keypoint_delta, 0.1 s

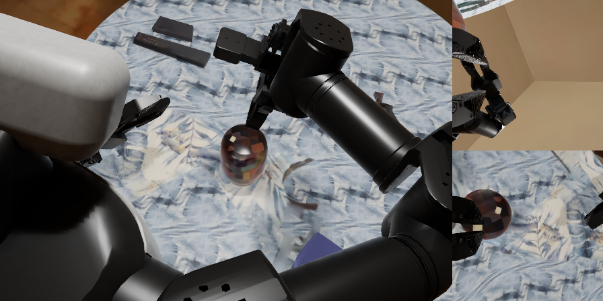R 49 789 522, -28 96 7, 21 -1 98, 8. L -130 744 543, 86 -43 28, -28 -84 -46, 40. Camera 967, 0 87 50, 100 0 0

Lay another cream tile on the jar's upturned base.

R499515499502500506499500493 L500500500499496498502504502
